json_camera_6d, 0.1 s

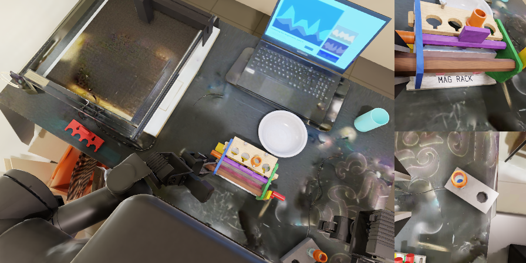R 364 272 664, 0 32 95, -92 -36 13, 41. L 37 112 806, 63 6 77, -42 86 28, 31. Camera 899, 0 -28 -96
{"right": {"position": [0.364, 0.272, 0.664], "rotation": [-0.383, 0.875, -0.297, -0.924, -0.361, 0.128], "gripper": 0.041}, "left": {"position": [0.037, 0.112, 0.806], "rotation": [0.652, 0.502, -0.569, -0.420, 0.863, 0.279], "gripper": 0.031}}

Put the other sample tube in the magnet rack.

{"right": {"position": [0.374, 0.343, 0.689], "rotation": [-0.455, 0.763, -0.458, -0.884, -0.447, 0.134], "gripper": 0.042}, "left": {"position": [0.037, 0.112, 0.806], "rotation": [0.653, 0.501, -0.568, -0.420, 0.863, 0.279], "gripper": 0.000}}
